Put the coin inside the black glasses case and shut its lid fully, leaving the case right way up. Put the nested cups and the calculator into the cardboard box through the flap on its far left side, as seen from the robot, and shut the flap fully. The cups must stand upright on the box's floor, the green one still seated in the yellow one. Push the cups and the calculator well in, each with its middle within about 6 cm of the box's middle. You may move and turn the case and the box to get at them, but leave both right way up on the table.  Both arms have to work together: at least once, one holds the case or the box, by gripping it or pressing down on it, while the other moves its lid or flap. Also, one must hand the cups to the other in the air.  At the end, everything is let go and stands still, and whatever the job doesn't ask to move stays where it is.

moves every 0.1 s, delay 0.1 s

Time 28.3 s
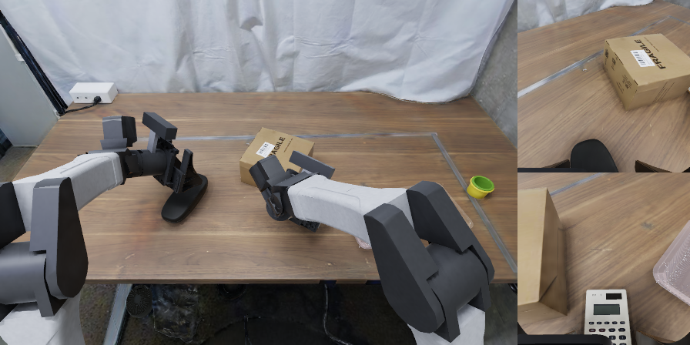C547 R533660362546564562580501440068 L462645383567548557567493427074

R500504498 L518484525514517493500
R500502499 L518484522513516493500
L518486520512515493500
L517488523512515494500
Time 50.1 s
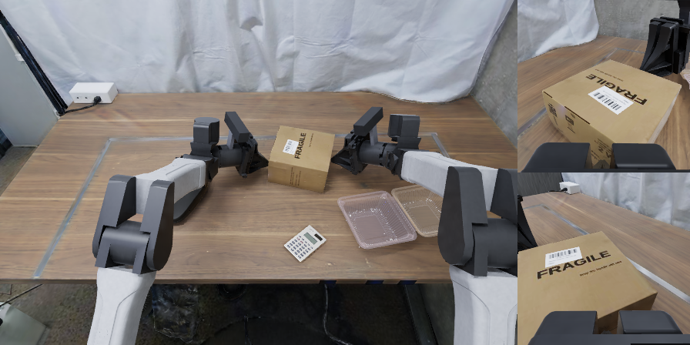C547 R554650399429536561565499576000 L509653397589525538540498408000

R481495493501487501500 L516481463504499498500
R480496491500487502500 L516481465505498498500
R477497489499486502500 L516480467505497498505
R474498488498485502500 L516480469506496498500
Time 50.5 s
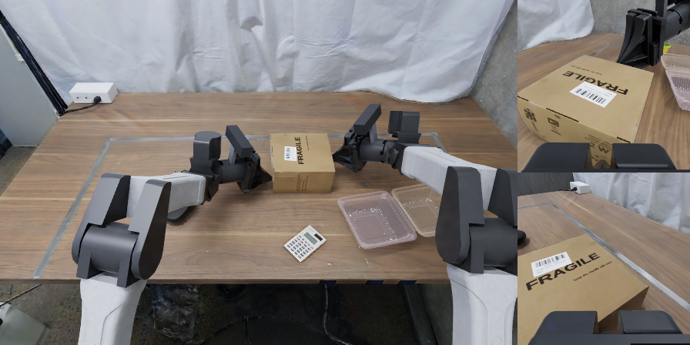C547 R553649400425535556559496581000 L511653385588526539542496409000

R473498487498485503500 L515480470506495498500
R471499485498485503500 L515480471506494498500
R469499484497485503500 L514481473506493497500
R467499483497485503500 L513481475506493497500
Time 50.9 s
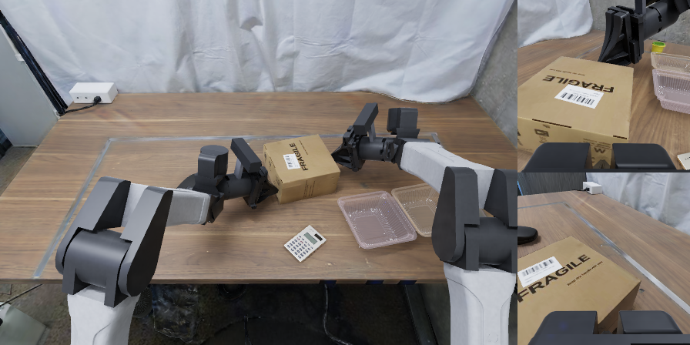C547 R551649399421535550552495585000 L515653374586527543546496411000

R465499482497486503500 L512481477506493497500
R464500480496487503500 L511480478506494498500
R466501480495489503500 L510481482506496498500
R467501481495491503500 L509481486506497498500
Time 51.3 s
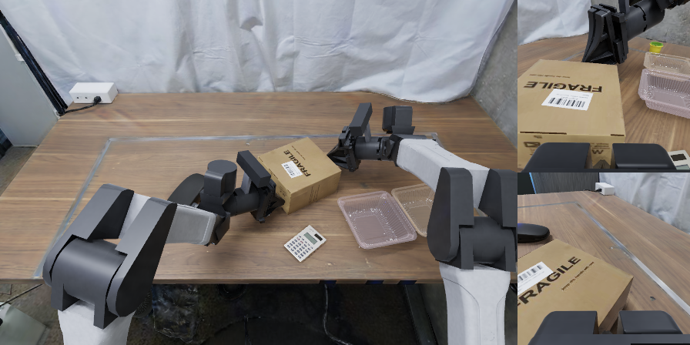C547 R547649398418535545545494589000 L518653365584527548551496414000

R471500482495493504500 L505481494507498497500
R474501483494493504500 L503480498507498497500
R481501487494494504500 L496480498507498498500
R486500491494494504500 L490481496507498498500
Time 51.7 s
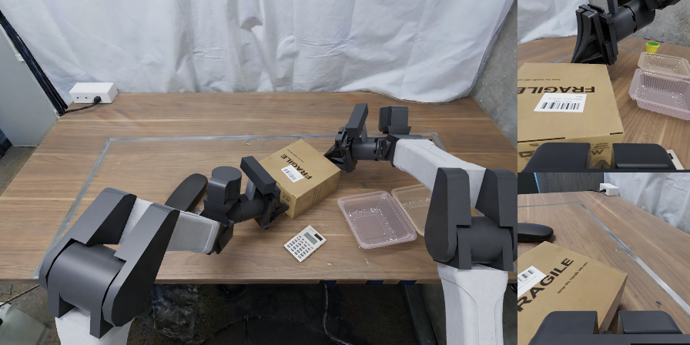C547 R545649397417535543544493590000 L520653362583527548551496414000

R492498494494494503500 L484480491506498498500
R499497498496495502500 L480479489506499498500
R501497499497497501500 L483480490506500498500
R503496498498498501500 L482480492506500498500
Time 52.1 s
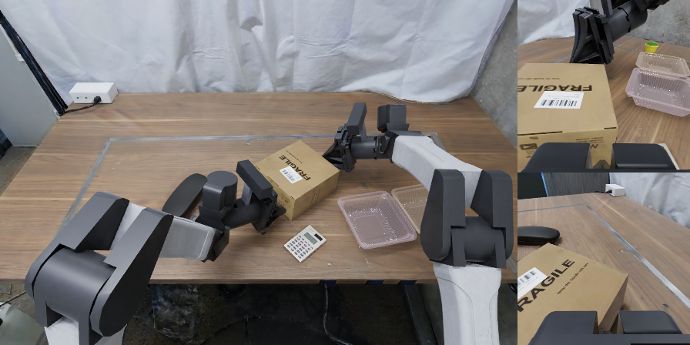C547 R544649397414535538540498592000 L517652358583526550552497415000

R505495498 L483482492505500498500
R507494499 L485484490505501499500
R508494500 L487484491505502499500
R507494501 L488484493505502499500
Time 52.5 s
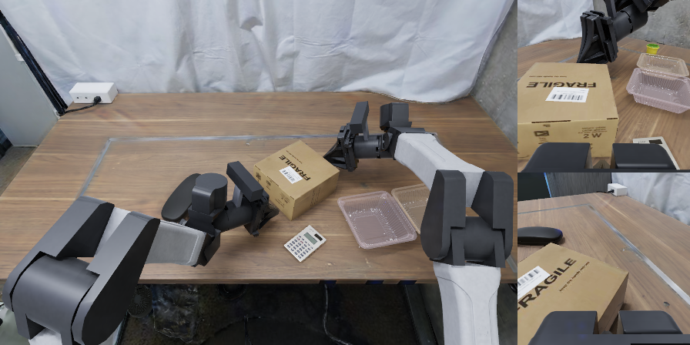C547 R546648396414535537539500592000 L513650356582526551554497416000

R505494501 L488485493505502499500
R504495501 L488486492505501499500
R504495501 L488487491504501499500
R503496501 L490487493505502499500
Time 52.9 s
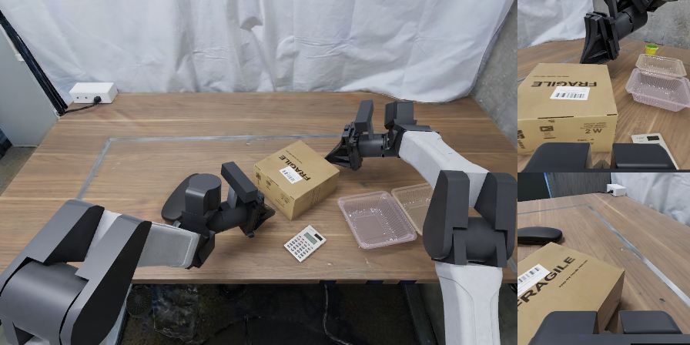C547 R548647396414535537539500592000 L511649355582525551554497416000

R502496501 L493487496505502499500
R500496501 L494488497505502499500
R499496502 L495489497505501499500
R499496502 L495489497505501499500
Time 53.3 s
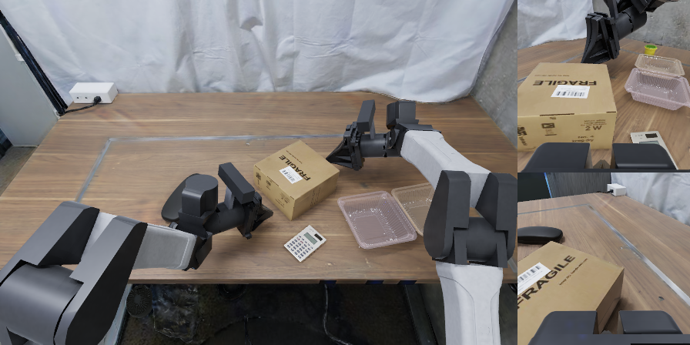C547 R549647396414535536539501592000 L510649354582525551553497415000

R499496502 L495489497505501499500
R499497502 L496490498504501500500
R499498501 L498491500503501500500
L499495500
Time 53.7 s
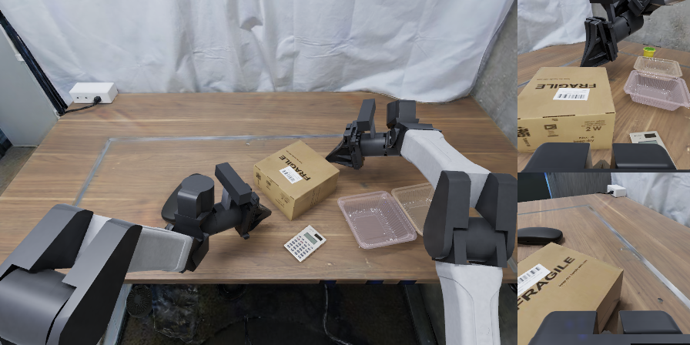C547 R549646396414535537539500592000 L509646354583523551553500415000

hold
L500503499
L500503499
L500503499
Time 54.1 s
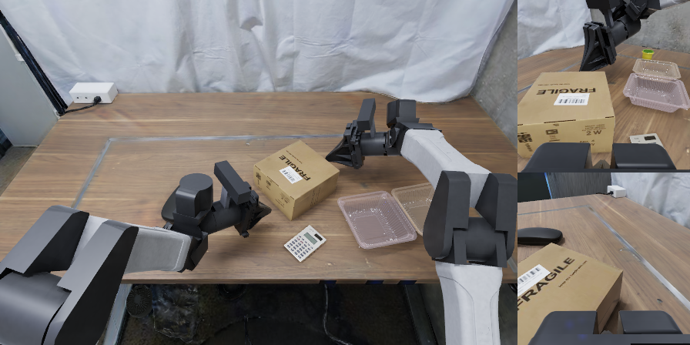C547 R549646396414534537539500592000 L509646354583522551552501415000

L500503499
L500503499
L500503499
L500503499
L500503499
L500503499
L500502500
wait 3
R508488501500502500500 L502496505498499502500
R515476502500504500500 L505491510496499505500
R517463501500508500500 L506485517496498507500
R520452501500512499500 L505478522497497508500
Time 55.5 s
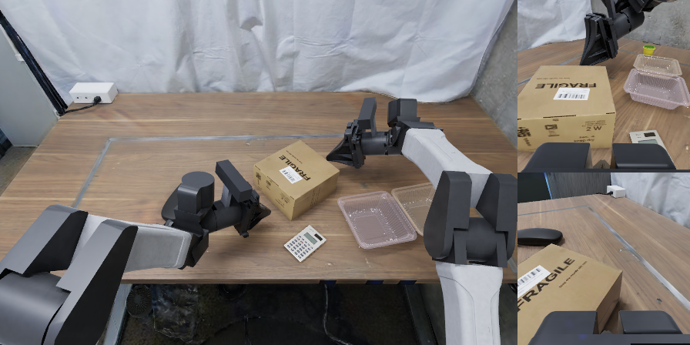C547 R550645396414535537540500592000 L509646355582526551553498415000

R510449496500518499500 L506479519496497508500
R500443494503522498500 L506483515494497509500
R490444494505526498500 L505485514493497510500
R484448500507528497500 L504487514493497510500
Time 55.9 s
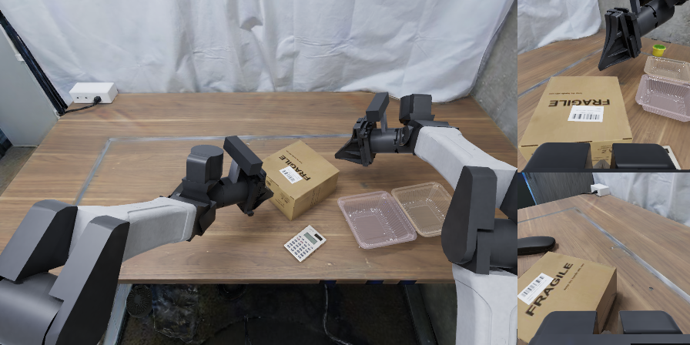C547 R553639392420538547553506585000 L510639362579533552555499417000

R477458502507529498500 L504490515492497511500
R476467500506530498500 L504497515491497512500
R479480500505527499500 L504506514490497512500
R484486501506523500500 L503515511489497512500
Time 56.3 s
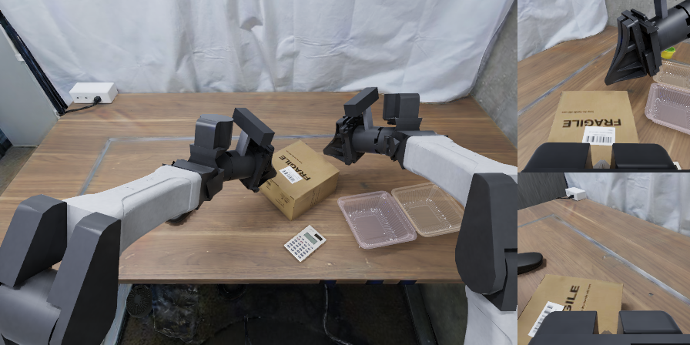C547 R543633388434541563570503572000 L512630369575540553557502418000

R489488504506519500500 L501519507489498511500
R498485505506515501500 L500518503491498508500
R500482505506512501500 L501517502493499507500
R499481504507509501500 L502516503495499506500
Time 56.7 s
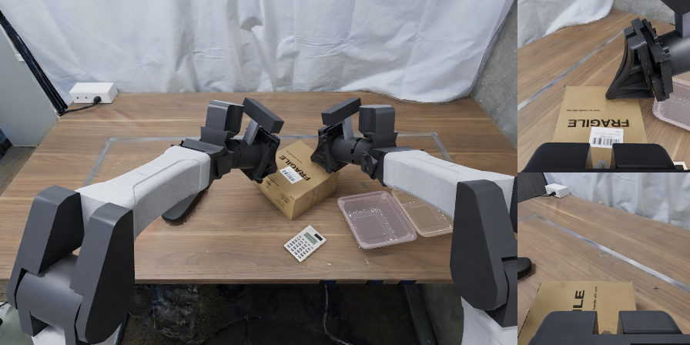C547 R537637387443542571579503562000 L512631371570550551559500419000

R497483501507507501500 L504513506497500505500
R494484498506505501500 L505512506498500504500
R493483498505505501500 L505511506498500503500
R494481499506505501500 L505510506498500503500
